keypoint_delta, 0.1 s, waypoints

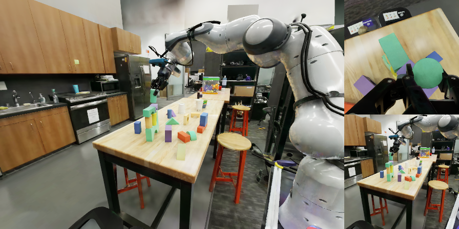R -110 116 763, -46 80 -39, -66 -2 75, 34. Camera 373, 0 31 95, 100 0 0

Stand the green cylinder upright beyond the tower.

R501487499479499524524501474
